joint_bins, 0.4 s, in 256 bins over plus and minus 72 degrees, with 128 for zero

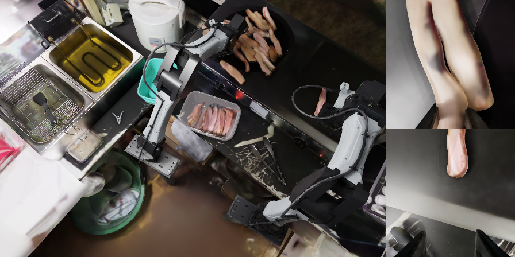R joints -5 98 87 -59 -5 -14, 395 -249 236, 35 6 -93, 17 -99 0, 41. L joints -7 127 103 -46 -24 -44, 509 242 141, 35 37 -86, 68 -73 -4, 21. Camera -101 -14 1007, 28 17 -94, 51 -86 0

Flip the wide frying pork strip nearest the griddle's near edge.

128 128 128 128 128 128 109 130 125 124 130 128 130 49
